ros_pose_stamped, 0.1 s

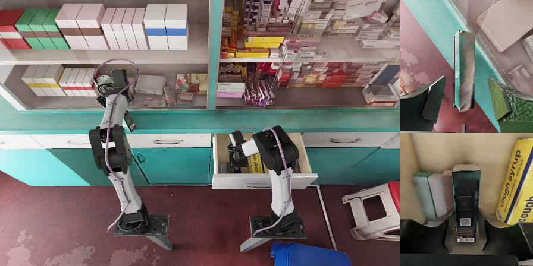R 312 -143 95, 29 3 -96, 5 -100 -1, 36. L 484 424 362, 44 60 -67, 82 -57 3, 74. Camera -165 26 1185, 53 2 -85, 2 -100 -1
right_pose: {position: {x: 0.3117, y: -0.1425, z: 0.0953}, orientation: {x: -0.989, y: -0.024, z: -0.147, w: 0.011}}
right_gripper: {position: 0.0356}
left_pose: {position: {x: 0.4840, y: 0.4244, z: 0.3616}, orientation: {x: -0.807, y: -0.429, z: -0.367, w: 0.174}}
left_gripper: {position: 0.0742}

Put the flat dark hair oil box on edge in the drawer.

right_pose: {position: {x: 0.3104, y: -0.1391, z: 0.0866}, orientation: {x: -0.988, y: -0.011, z: -0.156, w: 0.007}}
right_gripper: {position: 0.0291}
left_pose: {position: {x: 0.4808, y: 0.4247, z: 0.3409}, orientation: {x: -0.816, y: -0.426, z: -0.345, w: 0.181}}
left_gripper: {position: 0.0736}
